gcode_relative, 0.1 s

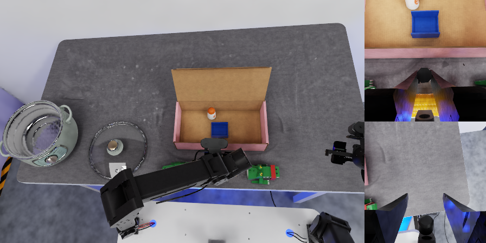R 215 -374 173, 41 -7 -91, -18 -98 0, 58. L 235 -1 64, 51 0 -86, -1 -100 -1, 20. Camera -13 2 944, 40 14 -91, 4 -99 -13

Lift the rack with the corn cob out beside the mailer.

T2 G91 G1 X0.3 Y-0.1 Z0.5 A0.0 B0.0 C0.0 S0.0
